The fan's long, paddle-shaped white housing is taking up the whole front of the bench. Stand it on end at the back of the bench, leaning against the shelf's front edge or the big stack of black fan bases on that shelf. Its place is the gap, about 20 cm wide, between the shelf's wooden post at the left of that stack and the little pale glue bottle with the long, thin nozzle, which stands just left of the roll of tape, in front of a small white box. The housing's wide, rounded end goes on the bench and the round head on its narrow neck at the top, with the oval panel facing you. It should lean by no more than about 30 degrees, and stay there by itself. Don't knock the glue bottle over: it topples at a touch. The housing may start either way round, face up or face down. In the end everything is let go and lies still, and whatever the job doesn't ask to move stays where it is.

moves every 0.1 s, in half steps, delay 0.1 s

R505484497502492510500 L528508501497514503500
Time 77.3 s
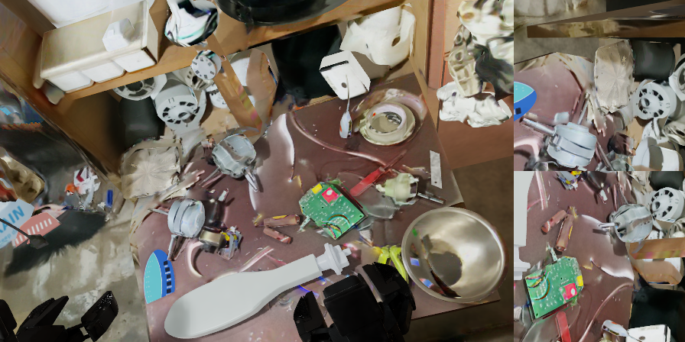C556 R481668300469557576593501537082e526598175 L373671302501559580600496502083e380621169

R508466494503484518500 L555516504496530505500
R524456491504480520500e571456510 L570522506493536505500e423500520
R523450489506478524500e580450515 L570522506493536508500e423500530
R528450487506476524500 L571520507493538508500
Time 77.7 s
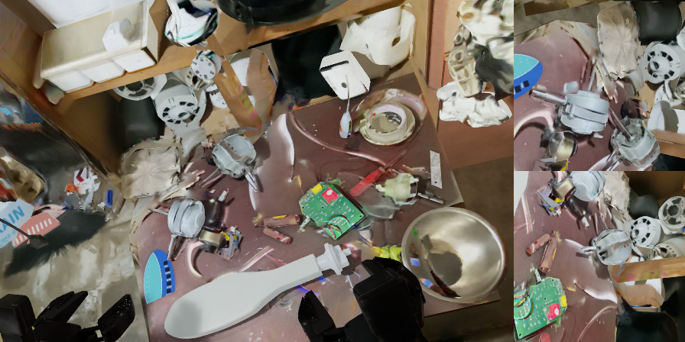C556 R482658298449547572585516550082e534593176 L385675302516563576598500480083e371621173

R528452487504476525500 L573520505495538506500
R528450490506476524500 L568518507495536506500
R526450491506476524500 L568520504495536506500
R526448491504476525500e537488525 L568520507495536506500
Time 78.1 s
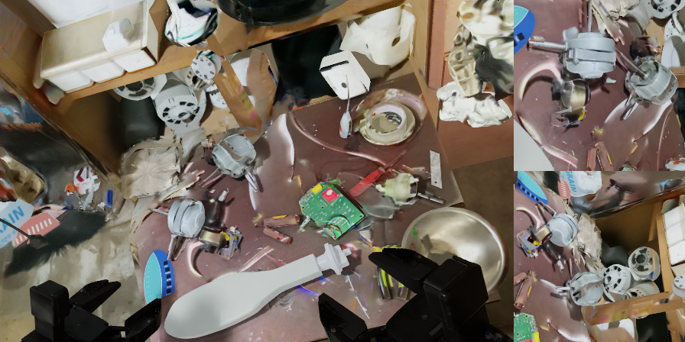C556 R485647295428532562570529566082e543588179 L400679303532567567590502456083e360622182

R526448491506476527500e536494529 L567520506493536508500
R525450490506476527500 L568518507495536506500
R524450491504476525500 L568518507495536506500
R522448493506476527500 L568520507495536506500
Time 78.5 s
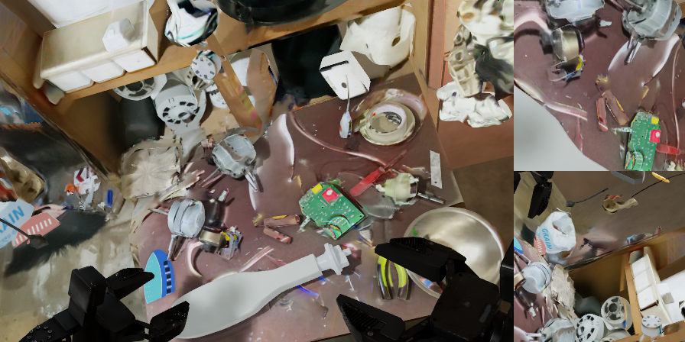C556 R489636292413514548549540578082e549588185 L414683303545571554576502434083e355623195

R522446493506476527500 L567518509496536507500
R522450493506478524500 L566520507496536507500
R521450494506478524500 L567520506493536508500
R513472498504488514500 L540510506496522505500
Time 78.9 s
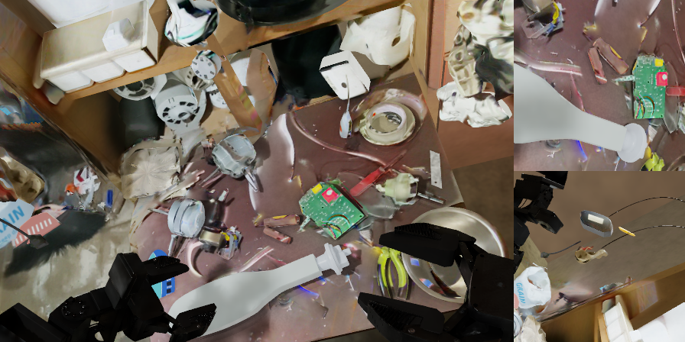C556 R492624290405494532526544586082e553589191 L427688304553575538556502417083e353624209

R510484501502492510500 L536506508499518504500
R508482497501492511500 L537514503499522504500
R508482497502492510500 L544510504497522503500
R504490498500494506500 L524506506497512503500
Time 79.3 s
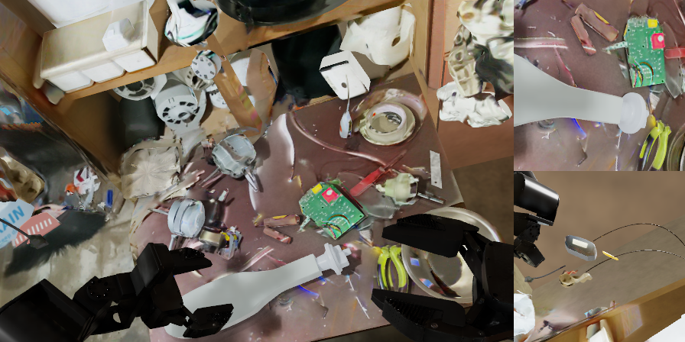C556 R494620289404487527519544588082e555591194 L435690304556577529544501410083e354624218

L519504506499510502500
L520506502499512502500
L521506503499512502500
L519504503500510503500
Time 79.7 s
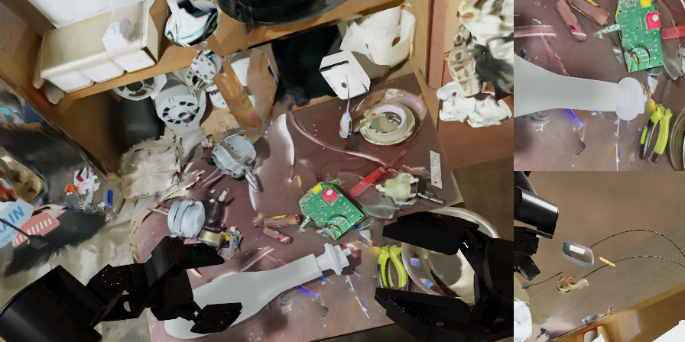C556 R494620289404486526517544588082e555591195 L439691305558578524538500407083e355624224

L514504502500508503500
L516504500499508502500
L514504502499508502500
L514502505499508502500
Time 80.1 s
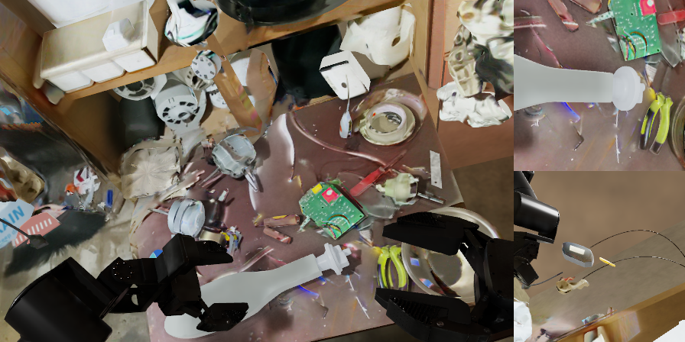C556 R494620289404486526517544588082e555591195 L441692305558579520533500405083e357624227

L509500502
L503500503
hold
hold
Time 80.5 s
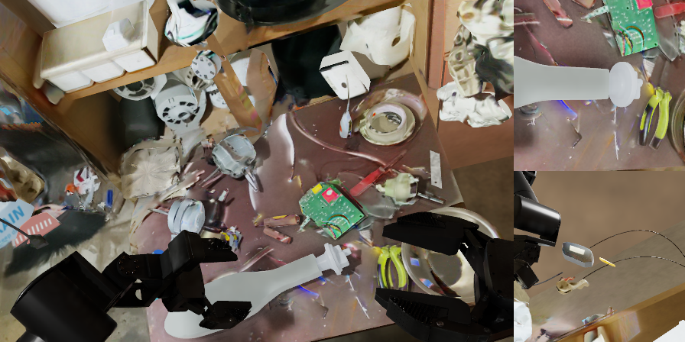C556 R494620289404486526517544588082e555591195 L442692305558579519531500405083e358624229

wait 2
L519522506
L538546512
L540548509
L536546508500502500491
L536548510500502500491
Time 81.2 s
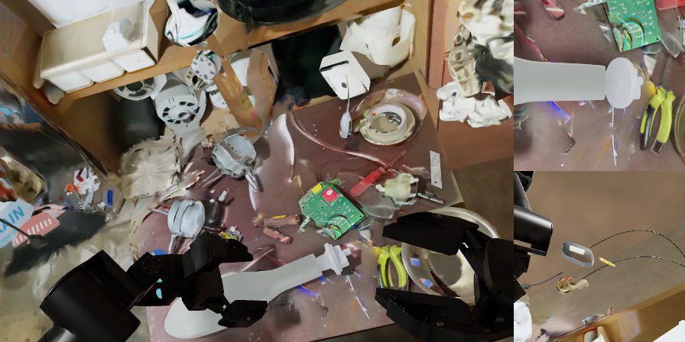C556 R494620289404486526517544588082e555591195 L449701307558579518530500405082e365626232

L533542508500502500480
L527534508500500500484
L513518506502500501460
L503506503500500500460
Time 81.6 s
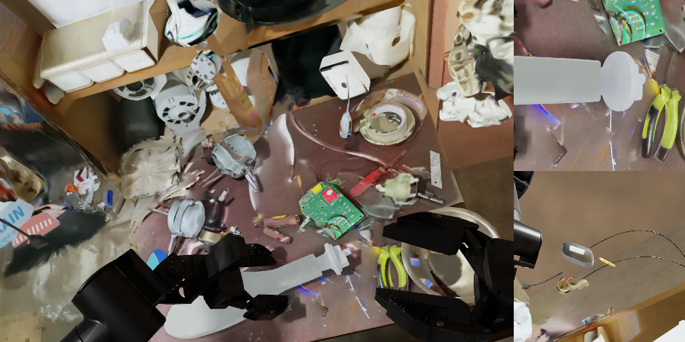C556 R494620289404486526517544588082e555591195 L455708308558579518529500404058e370626234

L499500502500500500460
L499502502500500500460
L499500502500500500460
L497500500500498500460
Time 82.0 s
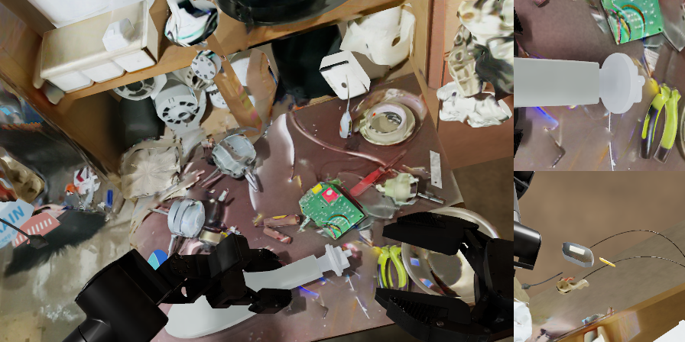C556 R494620289404486526517544588082e555591195 L455707309559579518529500404044e370626234

L498472499500500497490
L500444497498500493490
L502424501498500487490
L503420503496502483490e465488501
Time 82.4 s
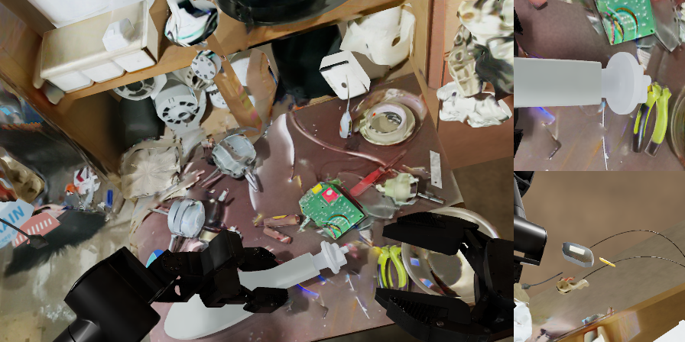C556 R494620289404486526517544588082e555591195 L455699308562577517529498404043e367626234

L499426502496502483490e466488502
L498424506497502476490
L499420504495502469490
L496440502494502476490
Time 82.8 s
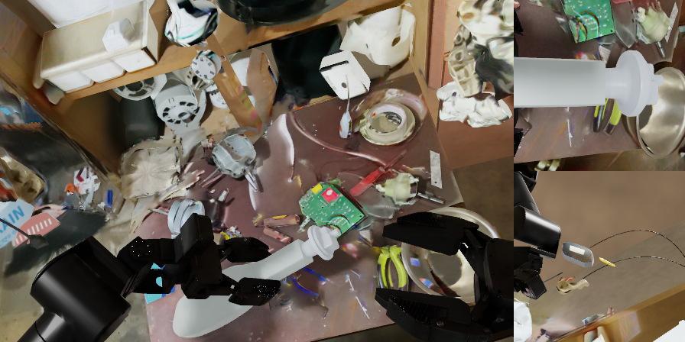C556 R494620289404486526517544588082e555591195 L455684308574566512526489404043e362624233

L497440500494502476490
L501428496494504468490
L498442499496502475490
L495444496494502476490
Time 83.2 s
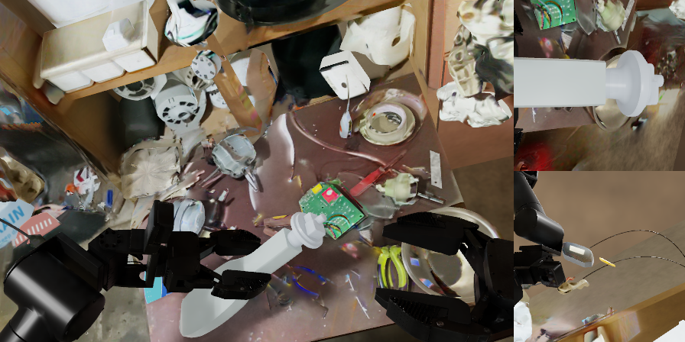C556 R494620289404486526517544588082e555591195 L454673307584553508521481404043e358624231

L499432489492504469490
L500442494496502475490
L499446492494500476490
L500434484491502471490
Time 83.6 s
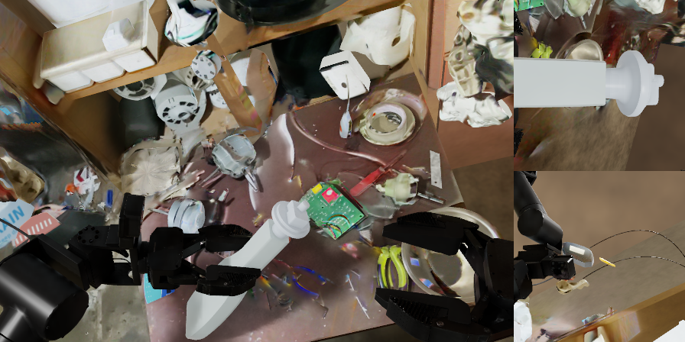C556 R494620289404486526517544588082e555591196 L455661305593537503515472405043e357624228

L499442489494502473490
R480496504 L499442489494502473490
R460494510 L500434482492504469490
R462492507 L501448487494502476490
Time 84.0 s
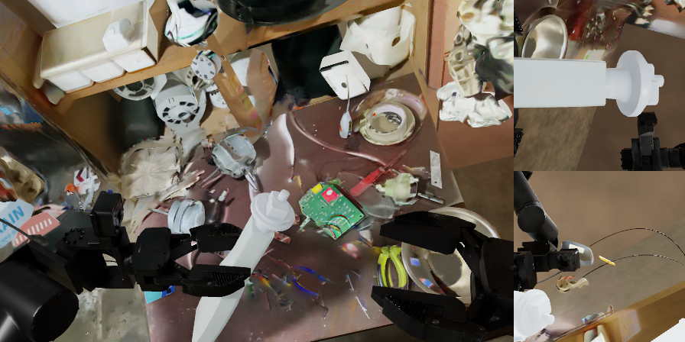C556 R491620291404486526518544588082e555591196 L455649301598518499506465407043e357624225

R459492507 L501446487494502473490
R453494511 L500434482492504466490
R462492507 L499452489494502476490
R468492506 L499462492494500479490
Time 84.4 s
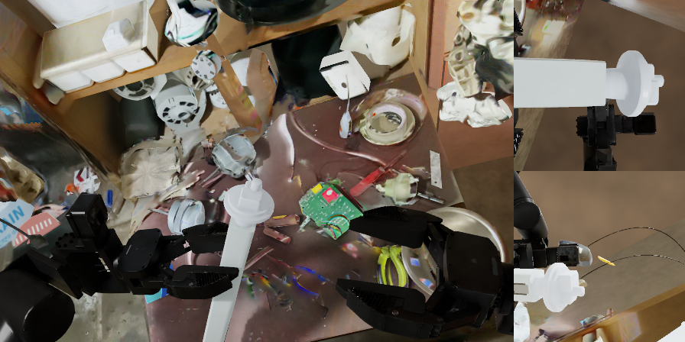C556 R484619292404486526517544588082e555593197 L455640299600502497498461408043e358625223

R465494509 L501456490494502476490
R464494508 L501454490496502475490
R476496503 L500470494498502485490
R480496504 L500476494496502486490
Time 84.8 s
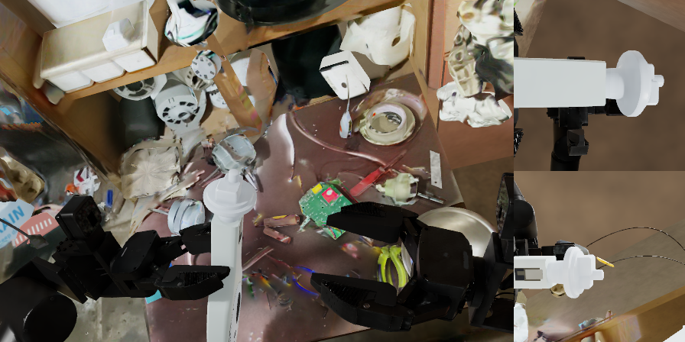C556 R478618294404486526517544588082e555595199 L455632297599487496490458410043e361627221

R480496504 L500476494496500486490
R480496504 L500476494496500486490
R483498504 L498480496498500487490
R485498502 L498480496499500489490
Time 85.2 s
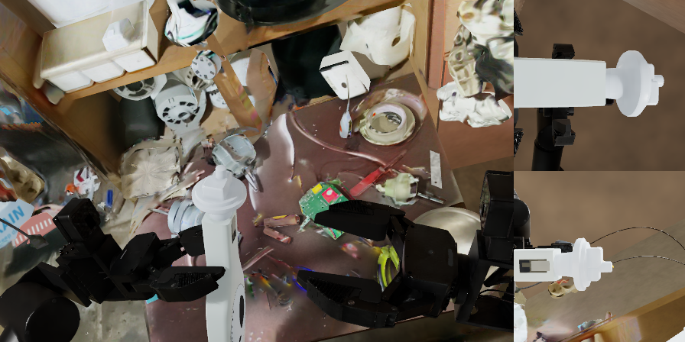C556 R474617295404486526517544588082e555596199 L454628295598478495486457411043e362627220

R485496502 L498480496498502490490
R485496502 L498480496498502490490
R487498502 L500484497499500492490
R494498500 L500490500
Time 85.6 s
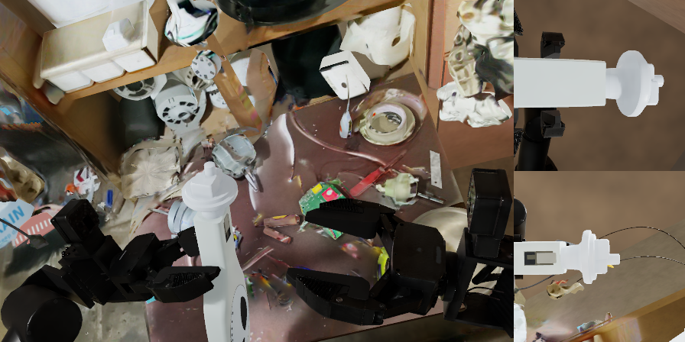C556 R472617295404486526517544588082e554596200 L454626295596474495483456412043e363628220

L500494500
L500494500
L500494500
L500494500
L500496500
hold
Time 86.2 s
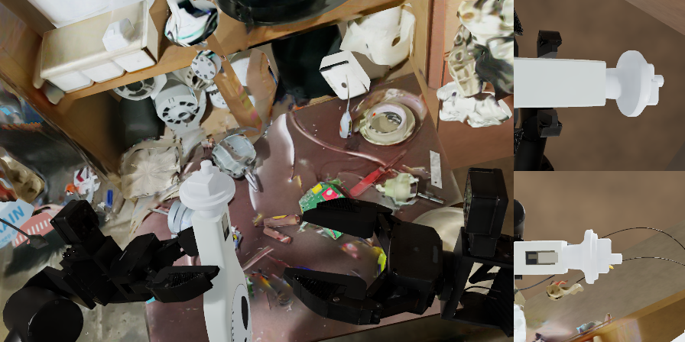C556 R472616295404486525517544588082e555597201 L454625295596472495483456412043e363628219

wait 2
R471498506501498493500
R441494515501494487500
R434484511501490487500
R437484511501490487488
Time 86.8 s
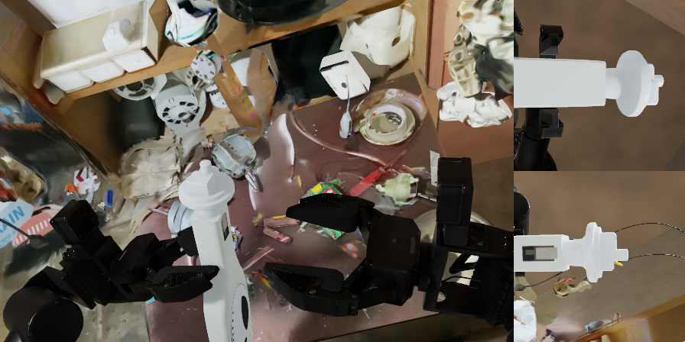C556 R463616298403494523518543588082e557597206 L454625295596472495483457412043e364628219

R436486513501490487488
R443486511501490490479
R452488509499492492483
R473492503500496497460
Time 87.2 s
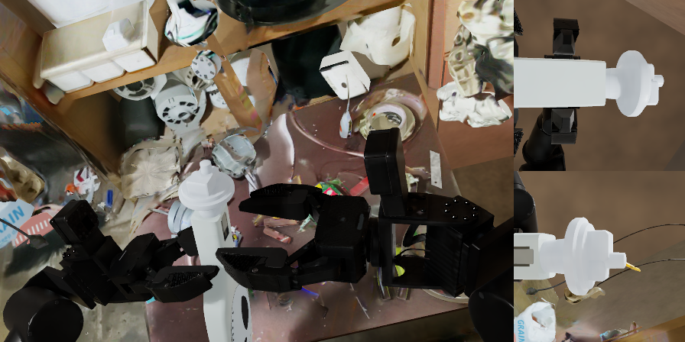C556 R453615300402502518517542589067e559598215 L454625295596472495483457412043e364628219

R490494499500498500460
R498498499499500502460
R500498500500500500461
R500498500500500500461
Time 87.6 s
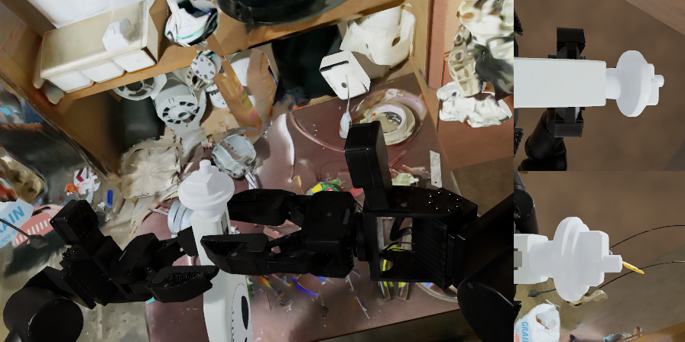C556 R451614300401503517516542589039e560599218 L454625295596472495483457412043e364628219

R500498500502500501461
L498500499500500500520
L497502500499500502520
L489504501499500502522e486494504
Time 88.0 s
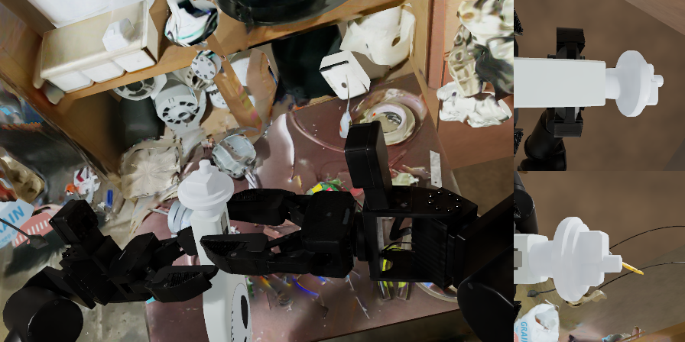C556 R451614300401503517516542589039e560599218 L454624295596471495482457412053e363628219

L482510503499500502513
R514502512498504499490 L457518500499500502514
R530508524498510496490 L440522495500500500510
R526508522500510494490 L452520500499498502507
